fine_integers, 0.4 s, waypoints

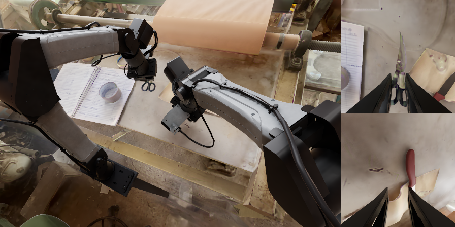R 292 138 48, 16 32 -93, 26 90 36, 35. L 373 325 79, 25 13 -96, 36 -93 -4, 26. Camera 30 -38 571, 38 36 -85, 41 -89 -20
29228,13813,4785,4401,29472,5320,3533,37338,32532,7863,-29782,-5434,-4144,2603

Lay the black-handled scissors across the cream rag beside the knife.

30250,9462,9689,9995,28084,8212,3584,37303,32222,7789,-29791,-5422,-4110,2008
